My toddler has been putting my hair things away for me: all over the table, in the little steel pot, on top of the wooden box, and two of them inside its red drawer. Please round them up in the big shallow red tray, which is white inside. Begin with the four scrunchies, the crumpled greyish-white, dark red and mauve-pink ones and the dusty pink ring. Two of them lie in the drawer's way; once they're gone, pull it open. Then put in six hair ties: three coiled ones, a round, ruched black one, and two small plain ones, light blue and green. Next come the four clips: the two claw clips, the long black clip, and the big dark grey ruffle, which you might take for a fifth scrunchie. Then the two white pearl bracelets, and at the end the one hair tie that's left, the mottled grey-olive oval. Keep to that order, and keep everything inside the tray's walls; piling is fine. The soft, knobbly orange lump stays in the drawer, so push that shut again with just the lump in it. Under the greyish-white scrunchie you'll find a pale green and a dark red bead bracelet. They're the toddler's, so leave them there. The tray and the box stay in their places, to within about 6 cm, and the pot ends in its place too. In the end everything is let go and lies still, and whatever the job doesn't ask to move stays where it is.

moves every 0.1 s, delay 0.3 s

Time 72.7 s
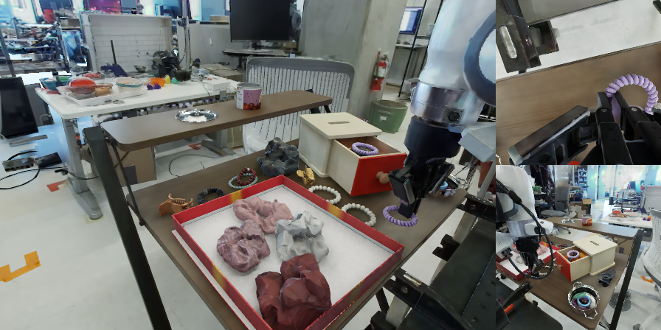C527 R577573354502600500412501453010e605410309

R501497500
hold
R500503501
R499503501
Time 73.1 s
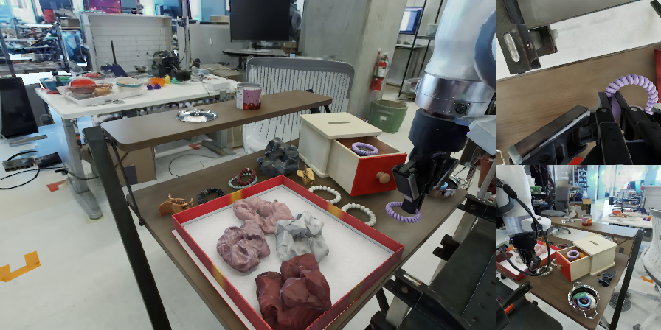C527 R576570353501600500412501453010e606408306

R499503501
R499503501
R499503501
R499503501
R499503501
R499503501
R499503502
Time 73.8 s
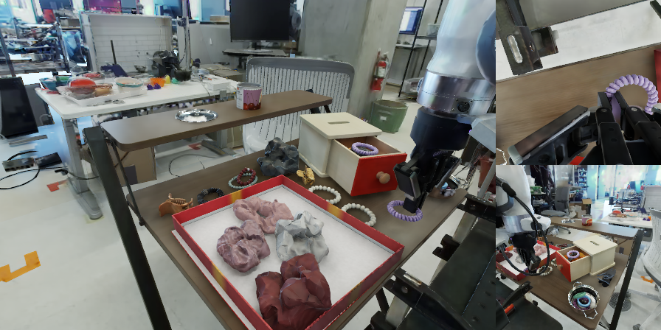C527 R577570353501600500412501453010e607407306

R499502502
R498501503
R498501503
R498500502
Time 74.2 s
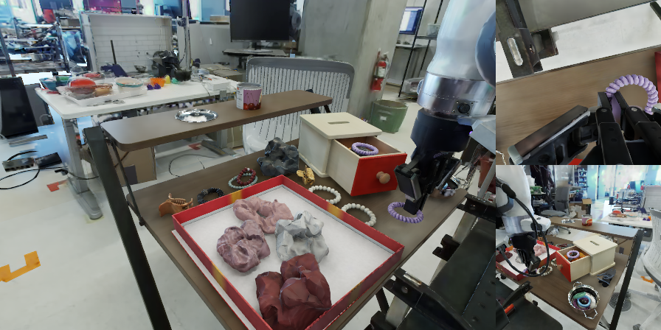C527 R577570353501600500412501453010e607407306

R499500501
hold
hold
hold
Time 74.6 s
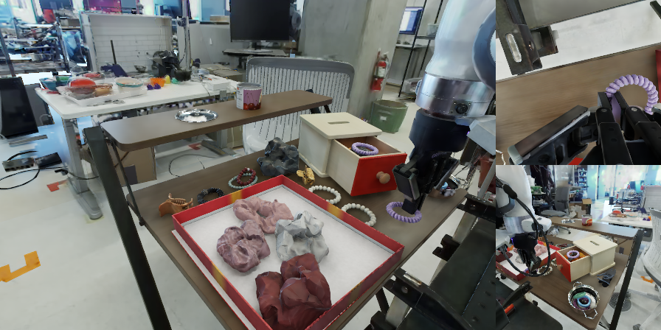C527 R577571353501600500412500453010e606408307

R491493495
R482486491
R463486481
R448488473
R440495467
R439501465
R452511473499503499490
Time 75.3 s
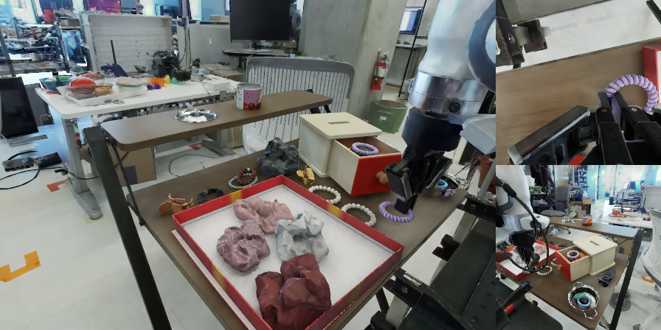C527 R571570351500600500413500451010e604408305

R466520481499503499490
R484526492499504498490
R494529499500504498490
R499527503501503499490
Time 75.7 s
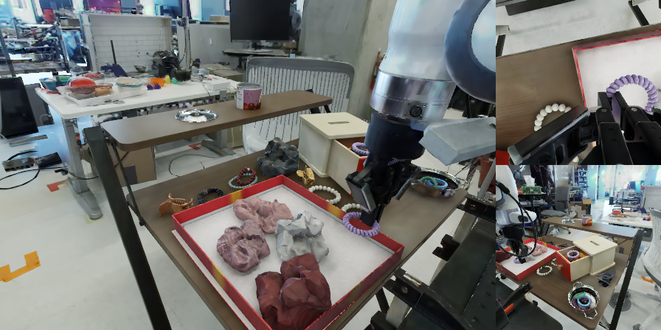C527 R553569341499600500413499450010e596408301

R500525505502503500490
R499517505502503500490
R499510504502502500490
R498504504
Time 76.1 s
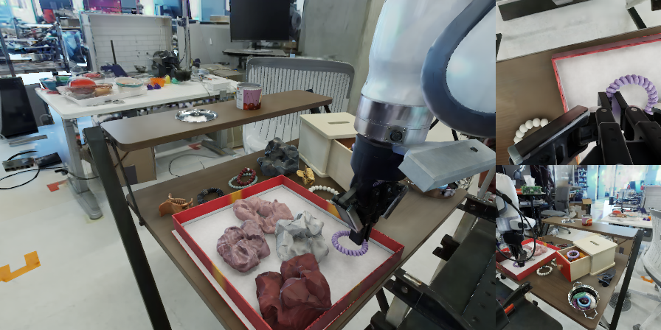C527 R550577339500600498413500451010e591413303

R499500504
R499499503502502500514
R500499503502502500510
R500499501501502500511
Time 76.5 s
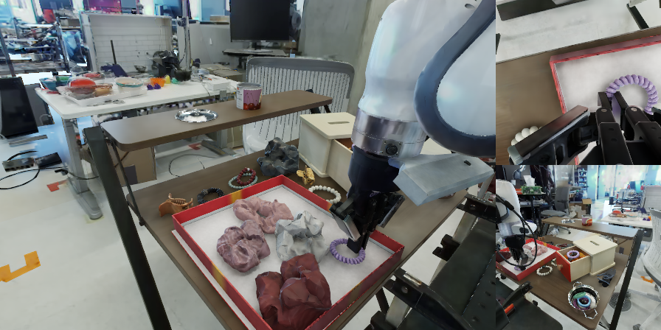C527 R550580339500600498413499451010e589416305

hold
hold
hold
hold
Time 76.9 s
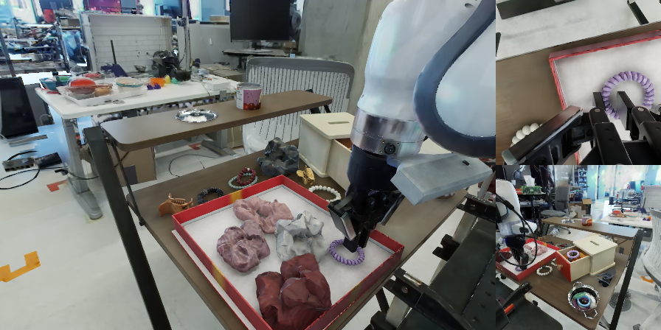C527 R550580340500600499412500453020e588416305

hold
hold
hold
hold
hold
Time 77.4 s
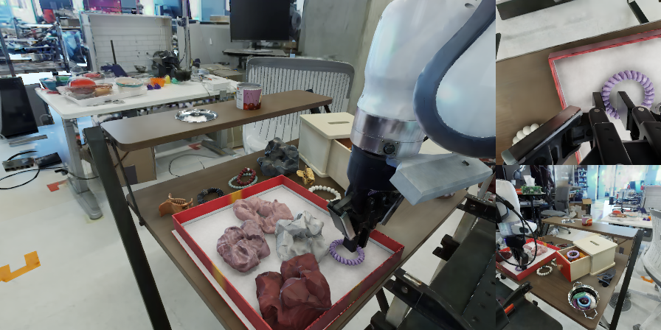C527 R550580340500600500411500454021e588416305

hold
hold
hold
R501487500500501500500
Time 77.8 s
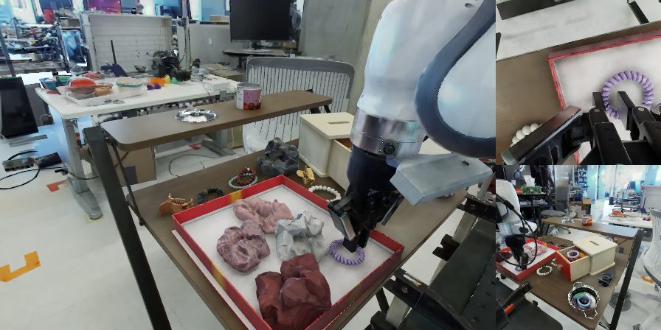C527 R550580340500600500412500453021e589416305

R501474501500502500500
R506457512500507500500
R512444521500511499500
R522438540499514499500
R530437554498515499500
R535442565498515500500
R535448573497514500500
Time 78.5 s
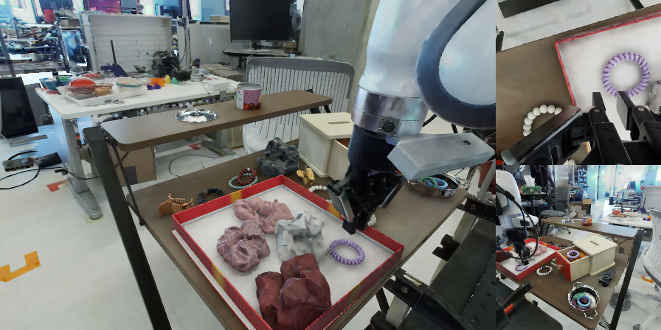C527 R550572345500600501409500459021e593411302

R533455576497512500505
R530461577497510501505
R525469572496510501506
R521475568496510502500
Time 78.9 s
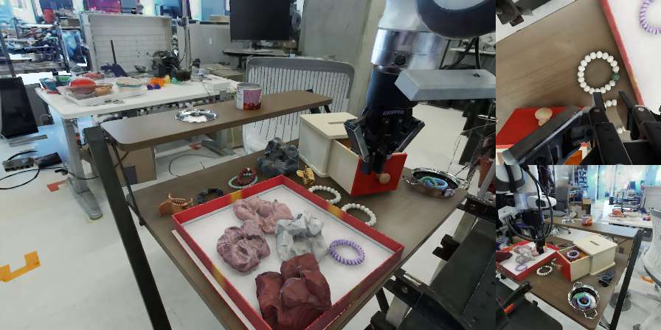C527 R561556366501600503403502474021e604404300

R512495552496510502500
R505513538496510502500
R497519520496507502500
R492517509496504501500
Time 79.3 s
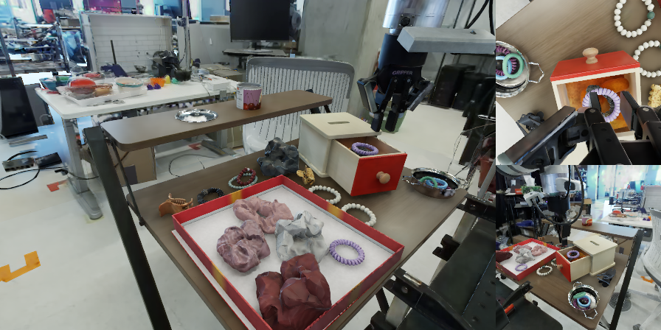C527 R572545387502600503401502487027e608404303

R490510504496502502500
R489503503497501502500
R490500502497501502500
R490499501497501502500
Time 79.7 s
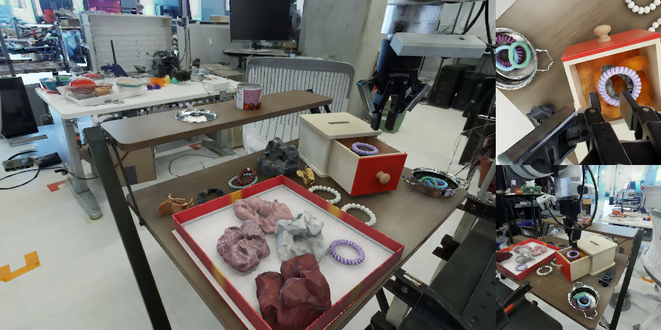C527 R575548394502600502400503494027e607408308

R491500500497500502500
R493501500
R496502499
hold
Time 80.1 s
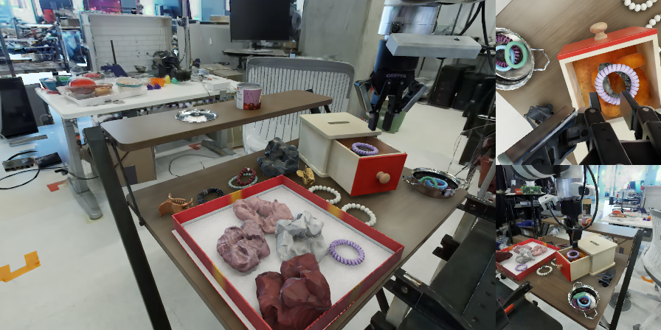C527 R574548395501600501400502495027e607409309

hold
hold
R502499500
R502498500
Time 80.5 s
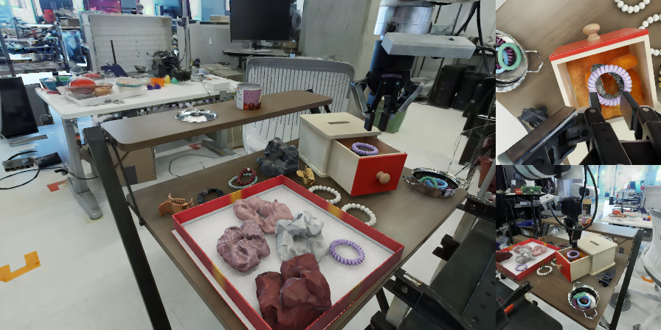C527 R572549395500600499400500495027e606410309

R502498500
R502498500
R502499500
R502499500
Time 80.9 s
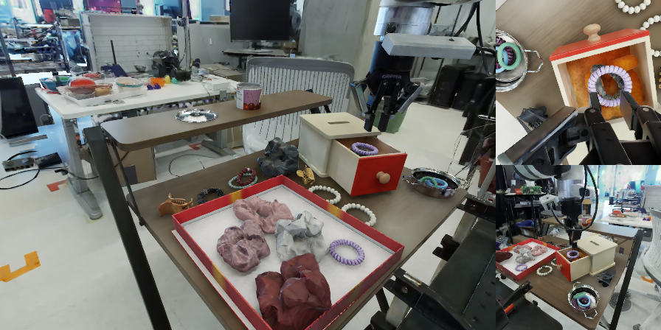C527 R572549395500600499400500494027e606410309

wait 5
R498499499500494500508
R497500499500487500508
R495502500500477500519
R494504500501470500512
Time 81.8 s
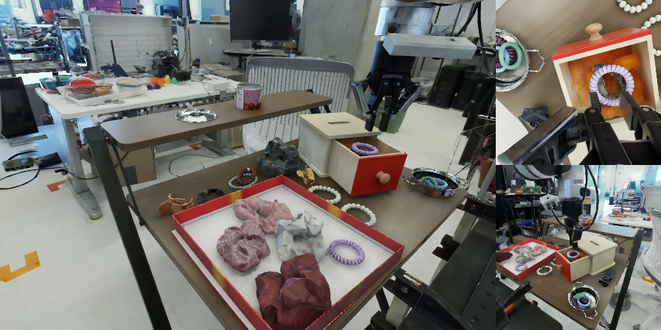C527 R572549395500600499400500494028e606410309

R495505502501464500523
R496507503501461499514
R497511504501466499518
R497515505502472498509
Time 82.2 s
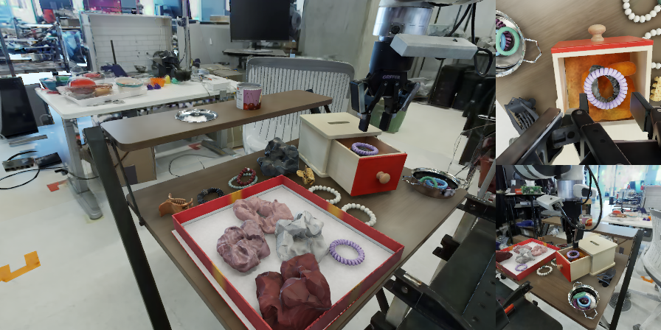C527 R571549394499600499404499472047e607410310

R498523506502482498505
R498529506502490499500
R498530508502495499500
R498529508502497499500
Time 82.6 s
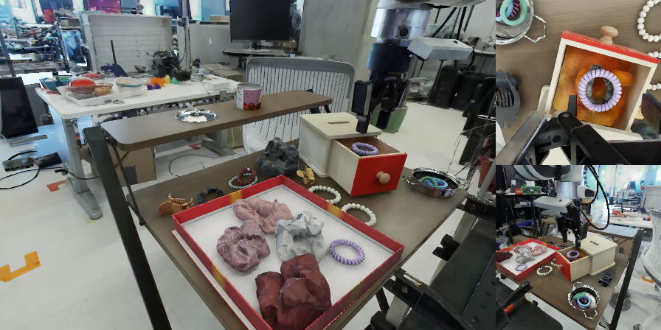C527 R570551393499600498418498443066e608411311

R498527509502498499500
R498526509503498499500
R498521509503498499500
R498518509503498499500
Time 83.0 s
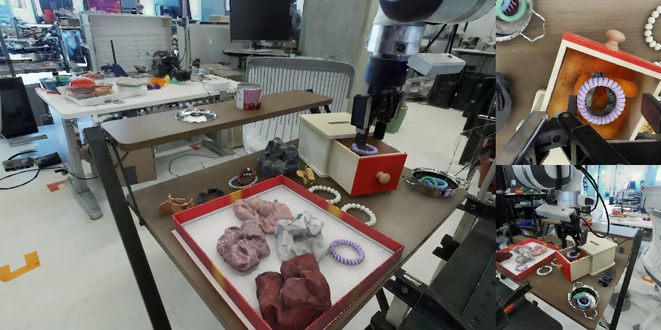C527 R570557393500600497421498439066e607413314

R498513509503498500500
R498509509503499500500
R499507508503499500500
R499506508503499499500
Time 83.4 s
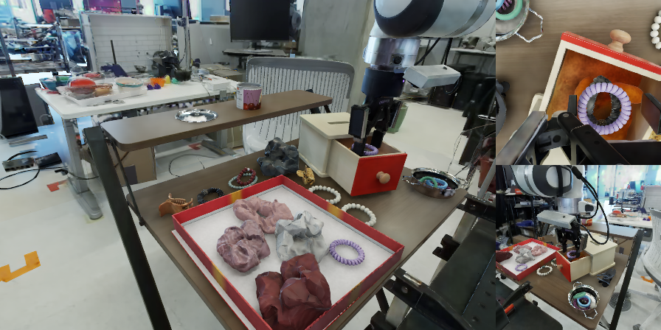C527 R570561393500600497421498439066e606416316

R498506507503499499500
R498506507503499499500
R498507505
R499506503
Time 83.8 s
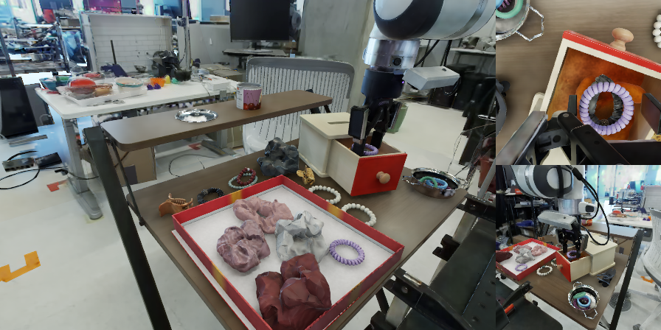C527 R570562393500600498421499439066e606417317

R499503502
hold
hold
hold
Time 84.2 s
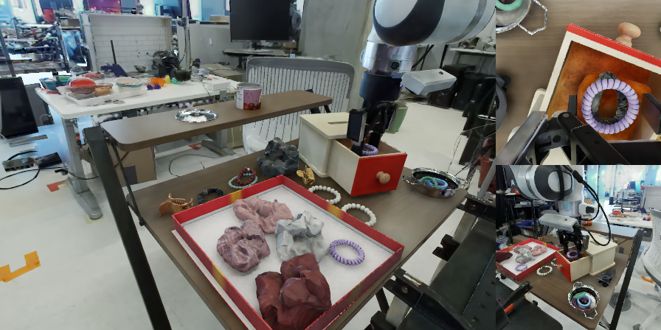C527 R569564395500600500422500437066e606418318

hold
hold
hold
hold
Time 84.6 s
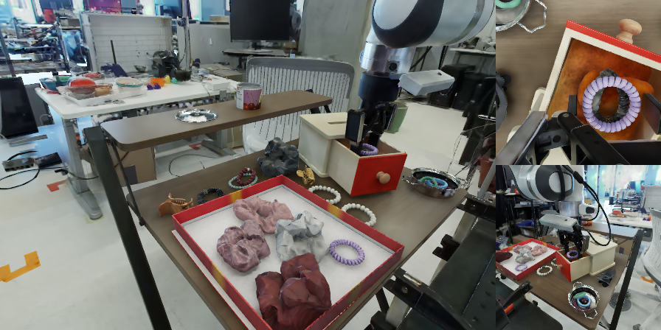C527 R569564395501600500422501438066e606418318

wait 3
R501499498499499500460
R501499498499499500460
R501499498499499500460
R501499498499499500460
R501499498499500500460
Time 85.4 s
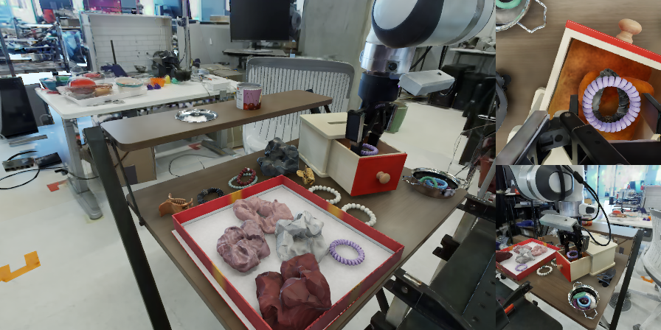C527 R569564395501600500421501438059e606418318

R501499498499500500460
hold
hold
hold
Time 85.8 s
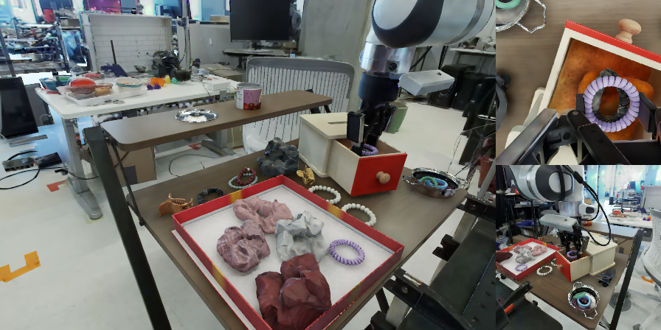C527 R569564395501600500421501438053e606418318

hold
R500494500
R500489501
R500483500
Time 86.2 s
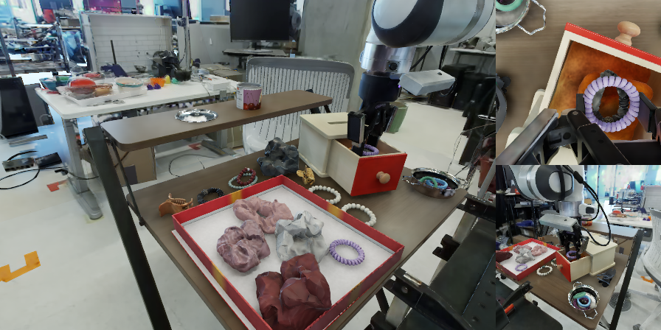C527 R569564395501600500421500438053e606418318

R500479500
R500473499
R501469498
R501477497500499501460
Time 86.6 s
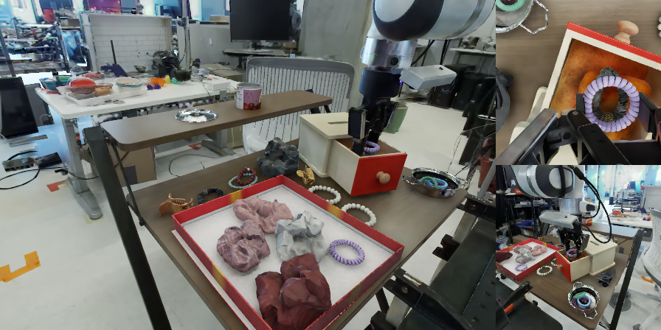C527 R569561395501600499421500438053e607416317

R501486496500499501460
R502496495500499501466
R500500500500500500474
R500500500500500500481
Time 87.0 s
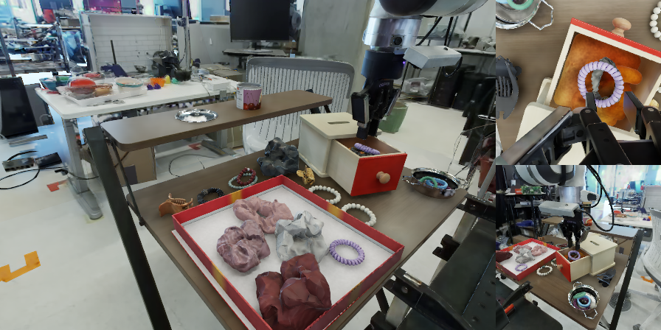C527 R569553396501600500421501438030e608413314

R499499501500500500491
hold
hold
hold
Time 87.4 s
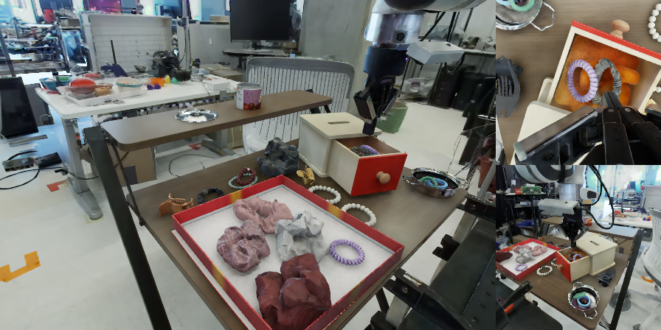C527 R569552396501600500422500438000e609412313

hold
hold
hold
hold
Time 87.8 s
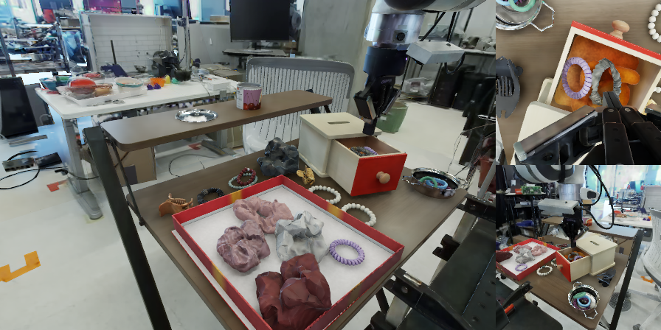C527 R569552396501600500422500438000e609412313

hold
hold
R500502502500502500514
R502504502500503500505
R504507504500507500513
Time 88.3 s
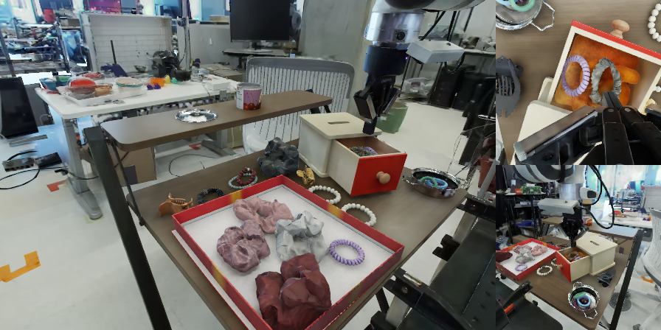C527 R569551396501600500422500438000e609412313

R506511505500510500500
R507514506501512500520
R506517506501514500511
R504518506501513501516
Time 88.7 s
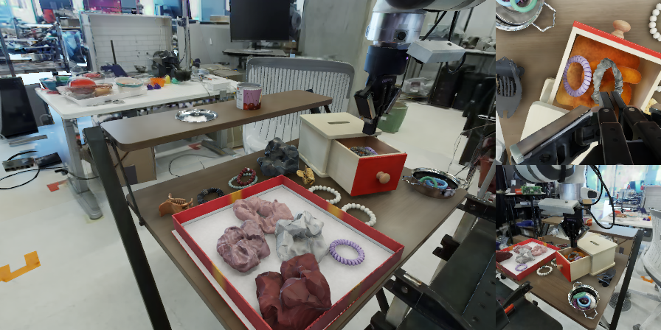C527 R570551396501600500421500439011e609412313

R501518507502512501507
R499519507502509501506
R498521507502506501500
R497523507502505501500
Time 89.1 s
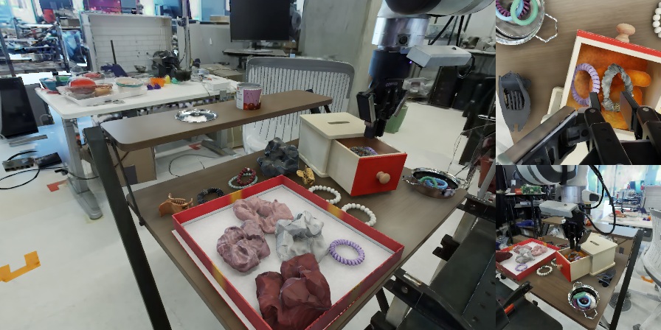C527 R573554396501600498415500447030e609413314

R497523508502504500500
R497522508503504500500
R496519509503503500500
R496517508503503500500
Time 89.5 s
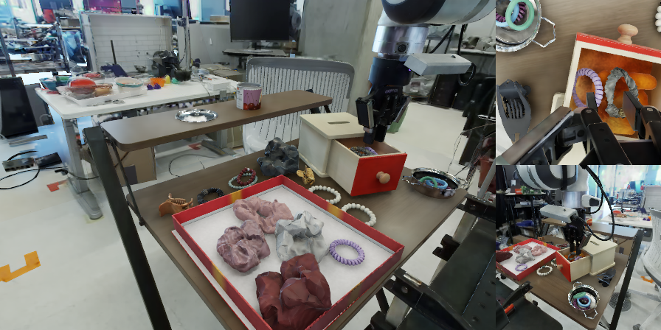C527 R574557396501600498413499450033e608414315

R496515508503503500500
R497513508503503501500
R497511508503503501500
R497510508502503500500
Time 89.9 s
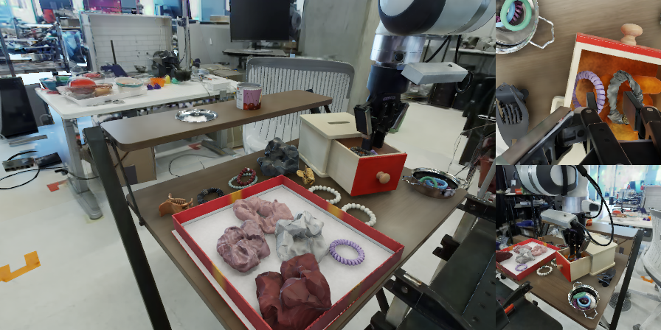C527 R574560396501600498413500451033e607416317

R497509507502503500500
R498508507502503500500
R498508506502503500500
R498506504
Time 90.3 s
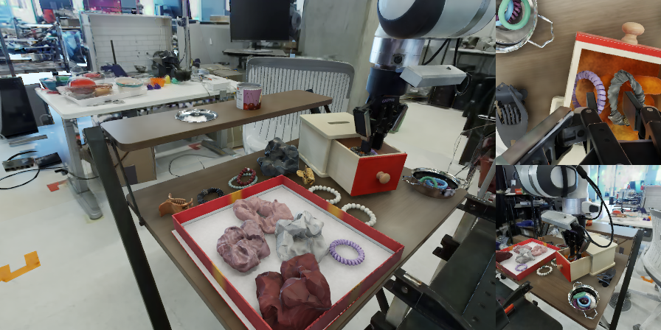C527 R573561397501600498413500451033e607417317

R498503502
hold
hold
R501498500
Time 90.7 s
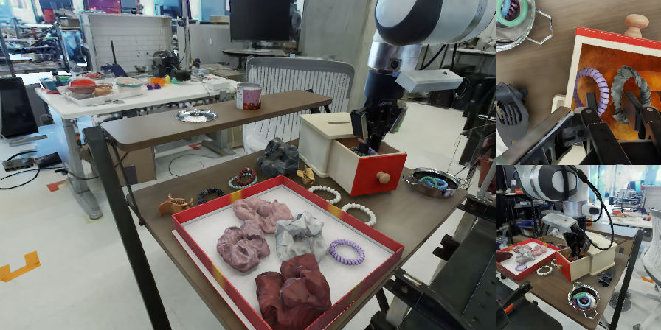C527 R573563398500600500412500453033e606418318

R501498499
R501499499
R501499499
R501499498
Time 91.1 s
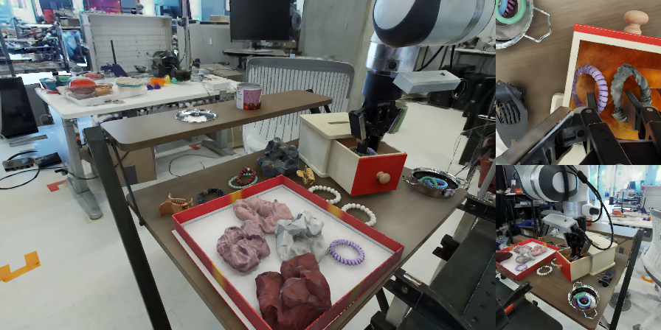C527 R573564399501600500412501453033e606419319

R501499498
R501499498
R501499498
R499499498
R498499497
R496498496500499500509
R495498495500499500509
R494497495500500500513
R495497495500500500506
R497497496500500500509
R498496496
R499493497
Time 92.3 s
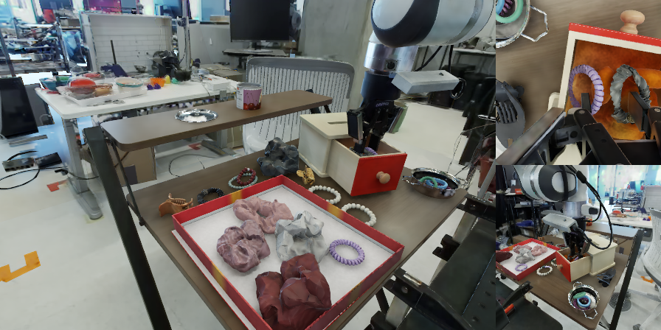C527 R571564398501600500412501453045e605419319

R500490497
R500486497
R500483496
R504482496499500500493
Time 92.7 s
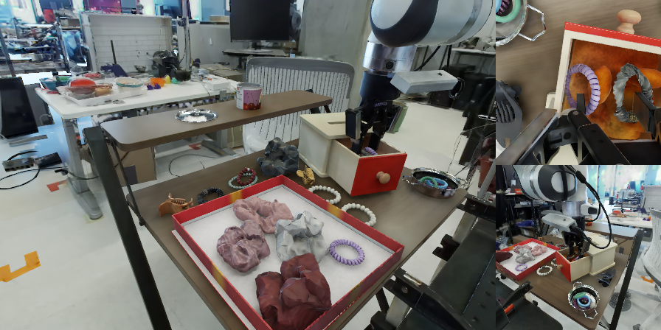C527 R571563398500600501412501453052e605419318

R507482495498500500493
R511484495498500500480
R513487496498500500486
R513491495498500500480
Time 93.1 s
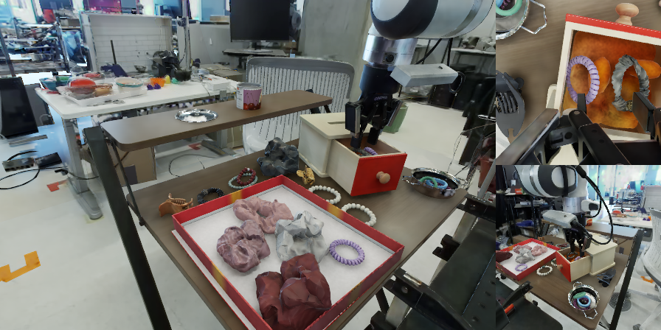C527 R570560399500600502412501453048e606417317

R512494495498500500490
R509496493497499500492
R507496492497499500500
R505496492497498500500
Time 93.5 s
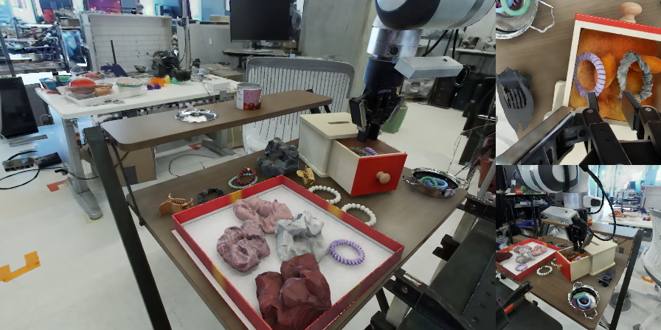C527 R572557401500600502411501454026e607416316

R504496493
R504496493
R504496493
R504496494
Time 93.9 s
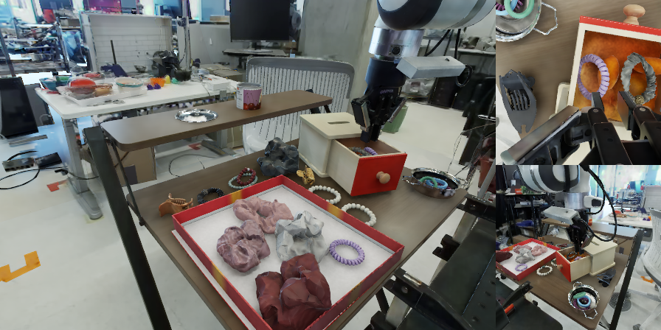C527 R573557401500600502411501454022e607416316

R502497495
R500498496
R499499498
hold
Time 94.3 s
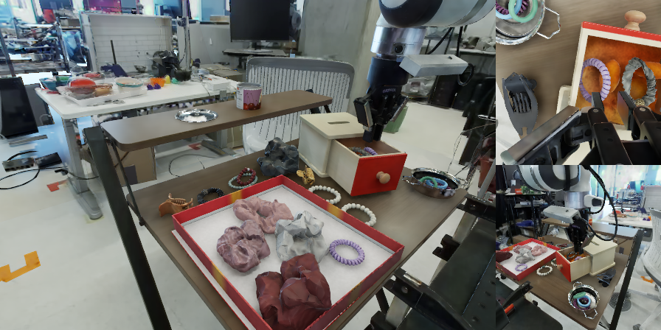C527 R574557400501600500412501453022e607415316

hold
hold
hold
hold
